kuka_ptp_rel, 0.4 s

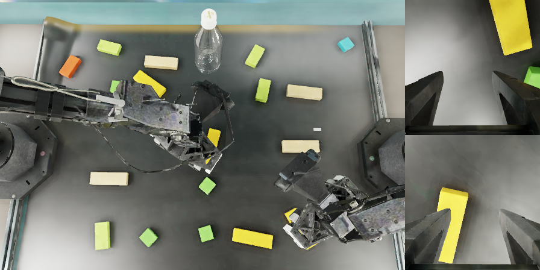R joints 30 -3 44 -10 48 84, -109 -215 49, 11 10 -99, 67 -74 1, 42. L joints 1 21 8 0 61 -56, 9 46 48, 0 1 -100, -54 -84 -1, 43. Camera -134 0 704, 27 1 -96, 2 -100 -1

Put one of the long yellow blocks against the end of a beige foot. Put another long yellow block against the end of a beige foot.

R: PTP_REL {A1 4.30, A2 2.67, A3 -2.39, A4 -1.79, A5 1.61, A6 11.20}
R: GRIP(43.0)
L: PTP_REL {A1 1.21, A2 4.30, A3 -6.57, A4 -0.42, A5 2.24, A6 -6.00}
L: GRIP(43.8)
